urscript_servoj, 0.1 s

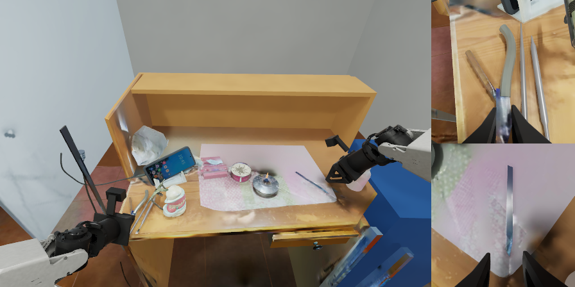R joints -82 -67 94 95 -73 -53 20, 635 -317 70, 28 34 -90, 63 -77 -10, 31. L joints 21 80 -50 -123 86 16 -31, 518 314 14, 75 -15 -64, -20 -98 0, 14. Torso joints -438. Base. Camera 155 61 576, 79 0 -61, 0 -100 0
servoj([-1.4293, -1.1693, 1.6440, 1.6524, -1.2773, -0.9170, 0.3435]) # right
rq_move(168) # right
servoj([0.3600, 1.3988, -0.8807, -2.1540, 1.4938, 0.2771, -0.5492]) # left
rq_move(215) # left
set_torso([-0.438])
set_base([0.000, 0.000, 0.0000])

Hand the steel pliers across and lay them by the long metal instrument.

servoj([-1.4271, -1.1700, 1.6440, 1.6500, -1.2770, -0.9176, 0.3435]) # right
rq_move(163) # right
servoj([0.3593, 1.3988, -0.8801, -2.1540, 1.4931, 0.2771, -0.5479]) # left
rq_move(181) # left
set_base([0.000, 0.000, -0.0004])
